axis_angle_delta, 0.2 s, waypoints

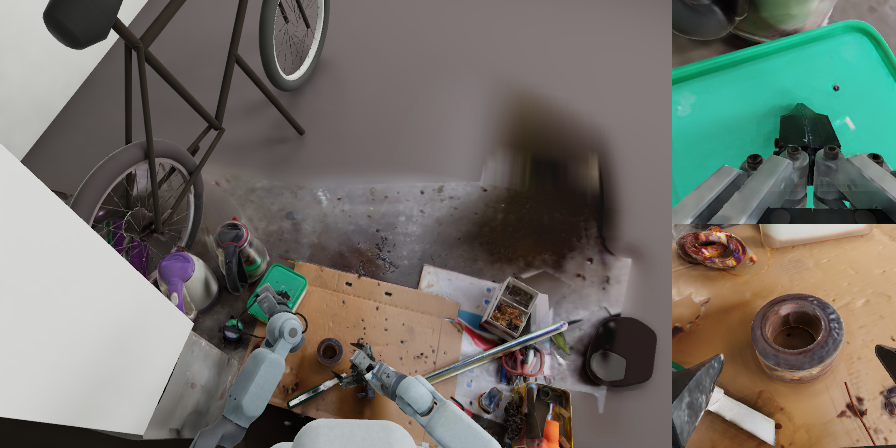R 346 22 69, 44 66 -61, 83 -56 0, 100. L 551 253 78, 62 27 -73, 60 -77 22, 0. Camera 65 15 1439, 48 2 -88, 3 -100 -1

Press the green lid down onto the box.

right position: 1.5 2.1 -2.7; rotation: 0.07 -0.04 1.00 0.4; gripper: 10.1
left position: -2.5 -0.7 3.4; rotation: 0.34 0.92 -0.20 0.7
